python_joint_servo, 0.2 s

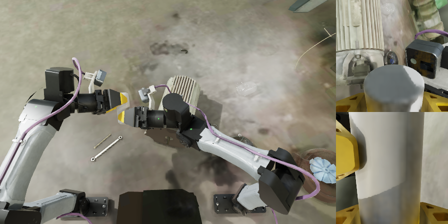R joints 49 92 65 18 -34 64, 250 112 304, 13 98 -13, 34 -17 -92, 42. L joints -10 77 76 -44 53 -30, 299 123 323, 28 -86 -42, -23 -49 84, 43. Camera -26 -16 886, 45 -2 -89, -2 -100 1
right.servo_j([0.847, 1.604, 1.131, 0.308, -0.592, 1.108])
right.gripper.move(0.042)
left.servo_j([-0.170, 1.338, 1.320, -0.763, 0.928, -0.528])
left.gripper.move(0.043)

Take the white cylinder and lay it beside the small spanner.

right.gripper.move(0.070)
left.servo_j([-0.170, 1.338, 1.319, -0.759, 0.937, -0.527])
left.gripper.move(0.037)
